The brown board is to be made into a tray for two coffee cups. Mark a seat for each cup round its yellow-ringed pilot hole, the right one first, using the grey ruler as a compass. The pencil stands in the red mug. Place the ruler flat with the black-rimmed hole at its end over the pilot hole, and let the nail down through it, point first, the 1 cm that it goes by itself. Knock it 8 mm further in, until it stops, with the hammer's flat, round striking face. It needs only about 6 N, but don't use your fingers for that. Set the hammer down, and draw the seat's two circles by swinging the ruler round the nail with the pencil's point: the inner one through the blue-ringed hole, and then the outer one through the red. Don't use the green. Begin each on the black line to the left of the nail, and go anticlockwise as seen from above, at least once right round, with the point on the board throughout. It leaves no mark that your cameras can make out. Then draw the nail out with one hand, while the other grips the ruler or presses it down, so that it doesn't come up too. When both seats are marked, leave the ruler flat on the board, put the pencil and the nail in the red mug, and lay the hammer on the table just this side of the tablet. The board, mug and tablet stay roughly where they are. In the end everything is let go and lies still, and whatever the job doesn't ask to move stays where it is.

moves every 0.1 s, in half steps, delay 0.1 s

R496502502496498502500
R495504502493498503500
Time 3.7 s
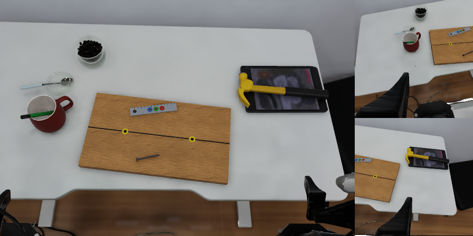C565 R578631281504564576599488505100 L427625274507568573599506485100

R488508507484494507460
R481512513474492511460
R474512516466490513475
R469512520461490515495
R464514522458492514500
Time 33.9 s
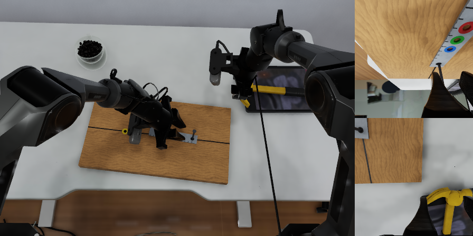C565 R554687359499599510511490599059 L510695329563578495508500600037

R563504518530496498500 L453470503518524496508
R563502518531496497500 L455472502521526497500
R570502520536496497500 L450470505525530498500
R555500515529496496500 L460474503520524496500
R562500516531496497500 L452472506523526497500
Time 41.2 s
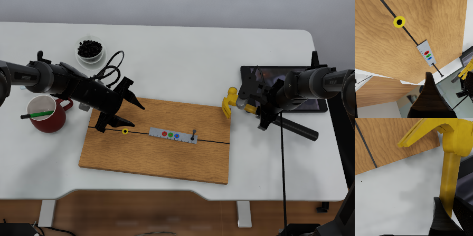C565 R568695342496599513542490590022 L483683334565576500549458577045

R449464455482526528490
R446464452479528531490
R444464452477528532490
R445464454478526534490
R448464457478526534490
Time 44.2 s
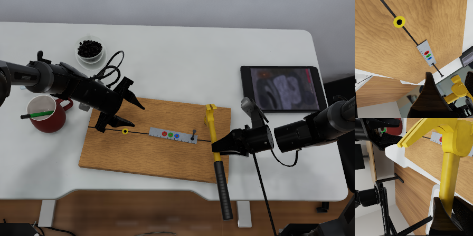C565 R532678310416553494553585506022 L483683334565576500549458577045

R485468496500500515490
R489476496500500511490
R495484498501500506490
R498490501
R500496500
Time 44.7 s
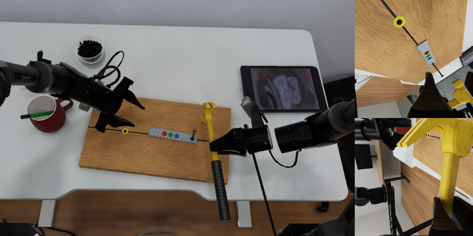C565 R530674309412547494547588505022 L483683334565576500549458577045

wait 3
R493500494
R486500489
R473500479
R461502471
R464504472
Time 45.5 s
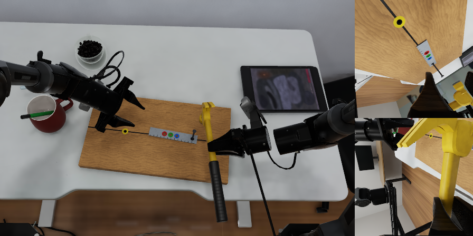C565 R528673308412546495546589504022 L483683334565576500549458577045

R471506478
R484506488
R494506496
R500536500
R504566498
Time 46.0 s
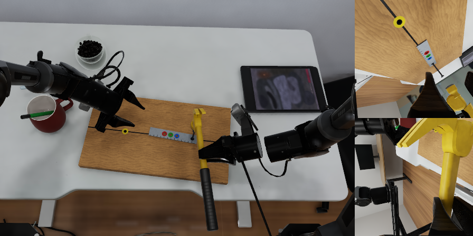C565 R523673304411546495546589504022 L483683334565576500549458577045

R504574498
R514582502
R522584506
R519566505
R519556498494502492490
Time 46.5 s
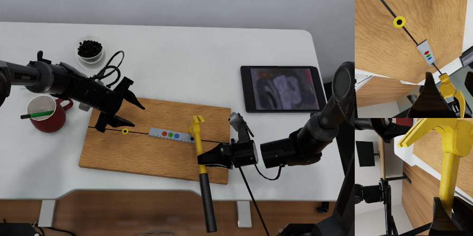C565 R524684304409542494541590511022 L483683334565576500549458577045

R516544497490504487490
R514540498487504486490
R515540500487506486490
R515540500487506486490
R514540498487506486490
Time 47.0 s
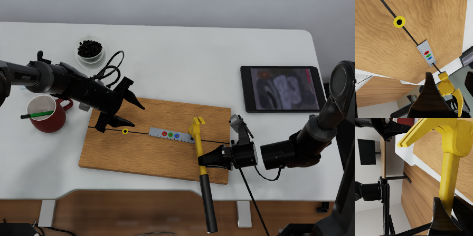C565 R524685304409541494540591513022 L483683334565576500549458577045

R510520498487506486490
R504502500487506486490
R500470500488506488490
R497442499493504488490
R495434493497500493490
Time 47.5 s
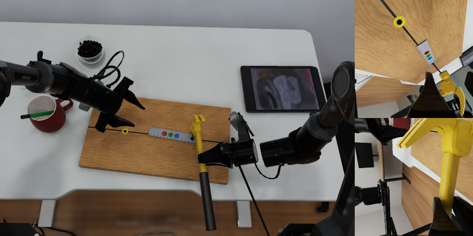C565 R525684305411546496546589506022 L483683334565576500549458577045

R489428485503494503490
R484440479508486509490
R482454475509484511490
R481464478509484511490
R480466480510486513490
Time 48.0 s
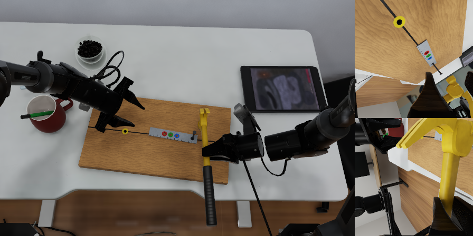C565 R527679307414552498552586498022 L483683334565576500549458577045

R481468482512486512490
R481468482512486512490
R484472483511488510490
R489480490508490508490
R493490494504494505490
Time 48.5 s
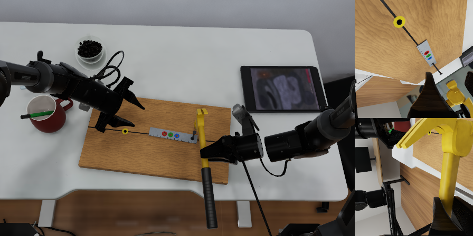C565 R524675304412548495548588504022 L483683334565576500549458577045

R497496499
hold
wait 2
R505504502503500497490 L492500501503502501500
R510508502504498494490 L483500501505504502500
R521516502509492485490 L462496499515512504483
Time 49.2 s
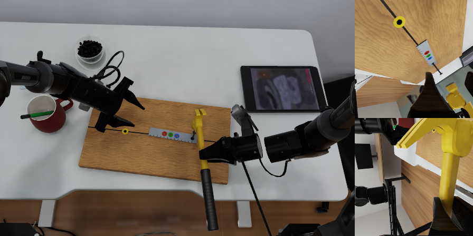C565 R524674304412547494547588506022 L483683333565576500550458576045

R530524504514488476490 L445494498520516506483
R543532509521484469490 L425494498527522508492
R551536517524484465490 L414494498533526510500
R543528518518490472490 L436496500525520507500
R545526522520490471490 L437494497526522508500
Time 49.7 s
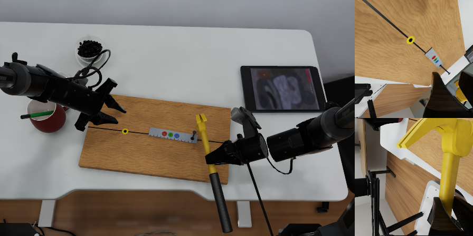C565 R530679303422562490559578522022 L469681333562579505561449561029

R547528523521486469490 L430494496526522510500
R541524523519490474490 L443494495521520508500
R546526526520490471490 L436494498524520509500
R551526526523488468490 L429494497526522510500
R544522526519492474490 L443494495521518508500
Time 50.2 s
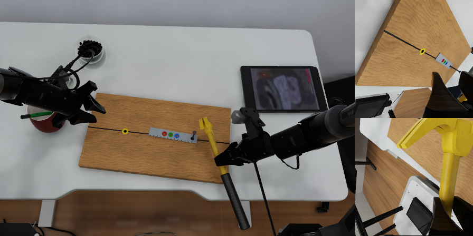C565 R537682304433574490566565537022 L457679332558581510571444543029

R548522529522488471490 L438494494524518509500
R551524532525486467490 L430494494527522512500
R545520533523490472490 L446494496522518510500
R551520537524488470490 L437494497523518512500
R554520538525486467490 L430494496526520515500
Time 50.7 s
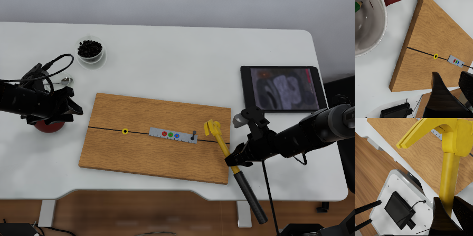C565 R544686305446584493570550550022 L444678332554582516578443525029

R547516536522490471490 L443496495521518513500
R552518538525488467490 L437494495524520514500
R556518543527486466490 L428494495525522517500
R548514540523492472490 L444496496521518513500
R554514544526488469490 L438496494522518514500
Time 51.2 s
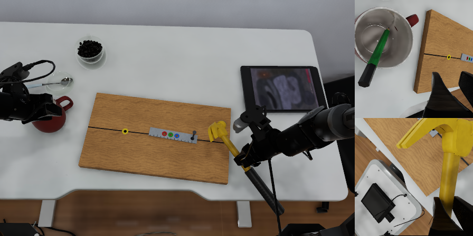C565 R551688307461592496569532565022 L430676331549584524586449505029

R560512546530486465490 L431494493523520518500
R550510544526490471490 L449494494517516514500
R557510545528488468490 L443494495520518515500
R561510545529484466490 L434494494521522519500
R569510553533480461490 L429498497525524522500
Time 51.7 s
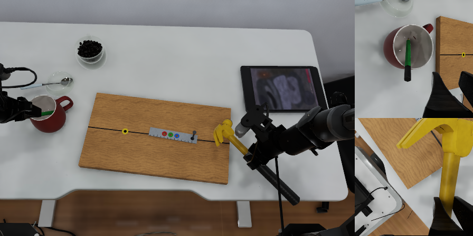C565 R557690310473596502564517575022 L420675331544585530590457490029

R573510557537478460490 L431502498523524523500
R576508563540478461490 L452510506519520518500
R577508565542478462490 L466518513515514515500
R580508567542476462490 L482524514508508509500
R583508569542476462490 L493526514
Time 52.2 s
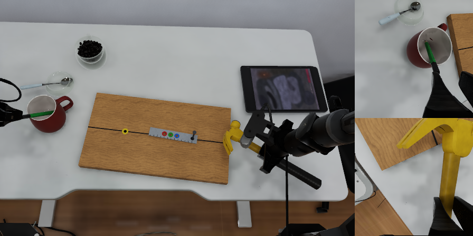C565 R568693313492599513548493587022 L409676330538585536591471471029

R589510572546476465490 L496520511
R590512574547476468490 L497512508
R580518572546478475490 L499508507
R564520570545482482490 L499508507
R543512564539490489490 L498508505
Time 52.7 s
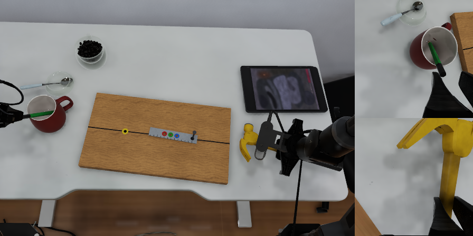C565 R582700318505596528527471592022 L409678331537585537592473470029

R529510557533496494490 L498508505
R521508552529500496490 L498506505
R519508548527502497490 L499502503
R518502551527502497490
R518492555529504496490
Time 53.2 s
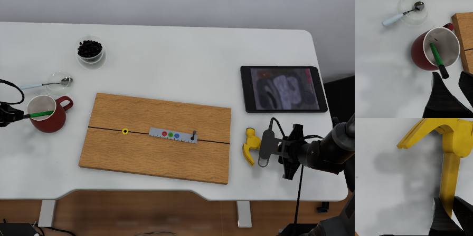C565 R586708318505594533521466592022 L409679332537585537592473471029

R516490556527504497490
R514494553524504496490
R515498548523504497490
R513500545521504497490
R513500540519504498490
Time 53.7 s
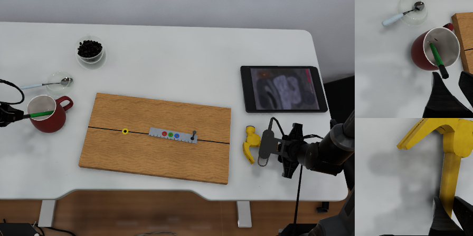C565 R586708322505592538521462590022 L409679332537585537592473471029

R513502534517504499490
R511502530514504498490
R509500526514504498490
R509500525513504499490
R509500525513504499490
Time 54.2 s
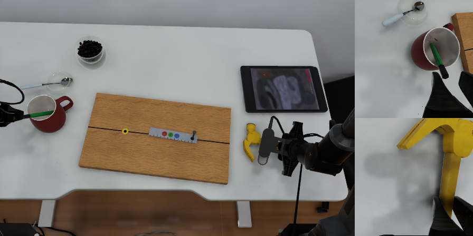C565 R587709323506591540520459589022 L409679332537585537592473471029

R508500523511506500490
R507500521511504500490
R508500518509504500490
R507500516509504500490
R507500516509504500490
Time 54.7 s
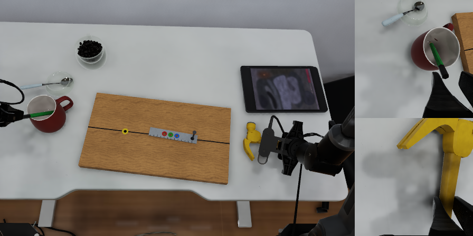C565 R587709324506590542520457588022 L409679332537585537592473471029

R506498513506504499490
R504498509
R502498504
R502498504
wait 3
R499498503503502501514 L503506501
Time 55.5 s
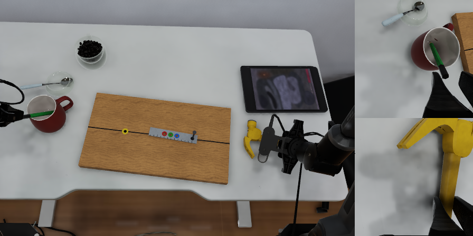C565 R587709325507589544521455587022 L409679332537585537592473471029

R501498502503502501513 L504510505
R500494500500500500510 L510522507
R501484502 L513530510499502503500
R499472498 L515534513
R498462496 L514534511
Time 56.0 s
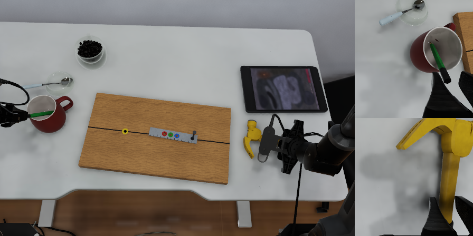C565 R587708326507589544522455587033 L411683333537586536592473471029

R499464494 L509526511
R497468488 L504518509
R498472486 L501512508
R498476486 L501510508
R498478486 L502510505
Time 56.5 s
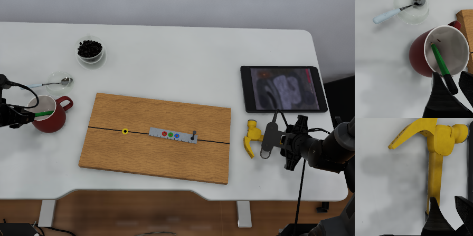C565 R588703326507589545522454586033 L412686334537586536592473472029

R499480487 L502508505
R499480487 L502508505
R498480486 L502508505
R499486487 L500506504
R499492487 L500504504
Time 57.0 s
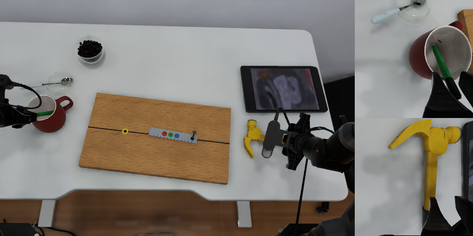C565 R587699325507589545522454586033 L413688334536586536592473472029

R500494489
R500494489
R500494491
R500496491
R499498492
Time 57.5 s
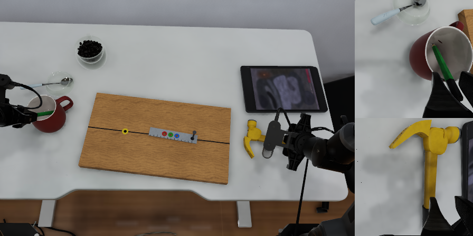C565 R587698325507589545522455586033 L413688335536586536592473471029

R500498496
hold
hold
hold
hold
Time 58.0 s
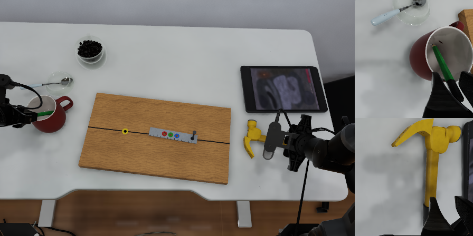C565 R588698324507589545522455587033 L413688335536586536592474471029

L500500500498502501471
L500500500498502501471
L499500498497500499486
L501500497499500498492
L501500497499500498492
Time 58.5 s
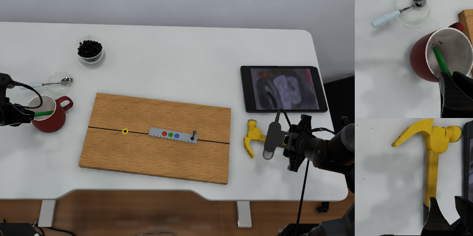C565 R588698324507589545522455587033 L413688335536586536592474470009

L500500496499500498492
R498498501501504502500 L500496496497498499492
R496498500500508504500 L501490497
R492494501498518510511 L502476495495498504492
R487492501495526513511 L502462495492496508492
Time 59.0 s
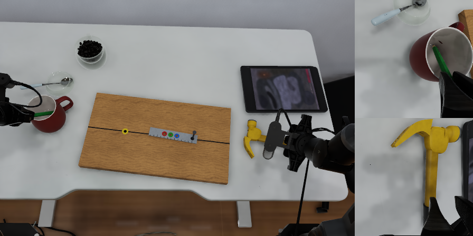C565 R587698324507590544525456586039 L413688335536587535592473472009

R484488503493534518506 L505448496492494512492
R484486503492540521500 L506440493491492515492
R484484509493544523500 L505436491492490517492
R483484512494546522500 L506438489495488518492
R483484512494546522500 L505440487497486519492
